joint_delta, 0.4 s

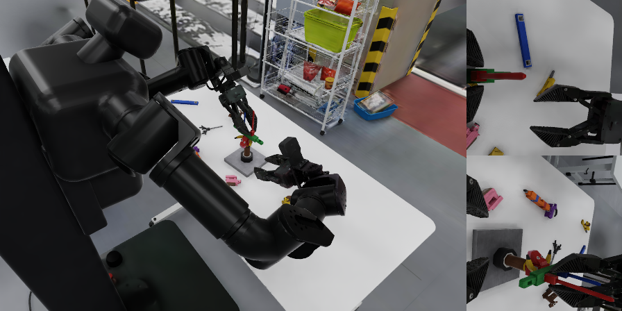R joints -36 -56 59 -85 -31 -18 56, 409 -114 122, 0 89 -45, 99 8 15, 47. L joints -29 22 -30 -108 -17 49 -79, 462 8 161, 8 -70 -71, -99 -11 0, 22. Camera -163 -689 924, 45 57 -69, 79 -61 1

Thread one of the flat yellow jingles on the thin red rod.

R409478554343733578558499 L496523519471506517470501
